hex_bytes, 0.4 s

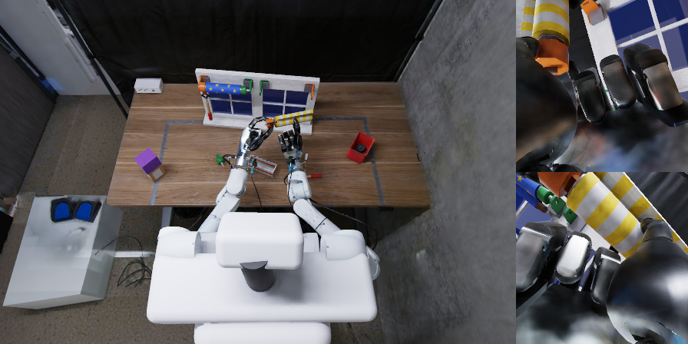R 126 1011 758, -17 -76 63, 19 -65 -74, 40, tips -25 -136 245, -24 -189 246, -5 -142 145, 20 -138 143, 37 -147 131. L 31 1014 737, 88 -37 29, -24 17 96, 36, tips -44 144 231, -44 191 230, -20 155 132, 0 156 130, 15 166 116. Camera 1308, -1 89 46, 100 2 0

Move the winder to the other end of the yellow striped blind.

7FF7F87FA800800800D7F80080080080080080080080080080080080080080080083E7F788A800800800DD3800800800800800800800800800800800800800800800
